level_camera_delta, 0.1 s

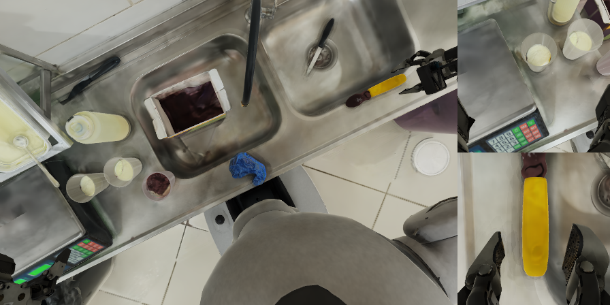R 477 716 146, -58 77 -27, -41 1 91, 62. L -401 499 -241, -6 61 79, 100 -1 8, 121. Camera 889, 0 100 -8, 100 0 0

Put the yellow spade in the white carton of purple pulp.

R501505500501500499501
